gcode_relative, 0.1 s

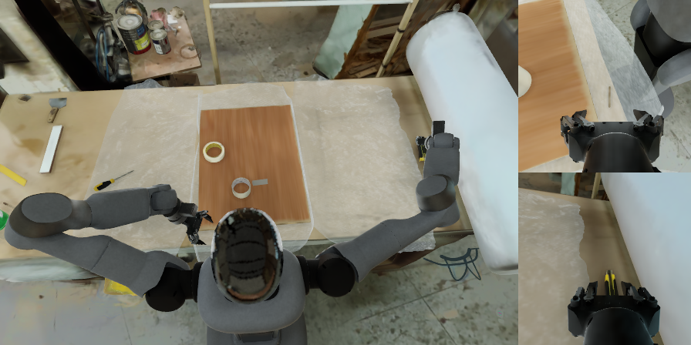R 603 -815 107, 61 -34 -72, -22 -94 26, 46. L 238 164 54, -12 -41 -91, -96 29 -1, 91. Camera -144 -11 1209, 49 -3 -87, -6 -100 0

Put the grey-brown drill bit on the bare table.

T1 G91 G1 X0.0 Y0.0 Z0.0 A0.0 B0.0 C0.0 S44.7
T2 G91 G1 X0.2 Y-1.5 Z-1.2 A0.0 B-0.2 C0.0 S49.3
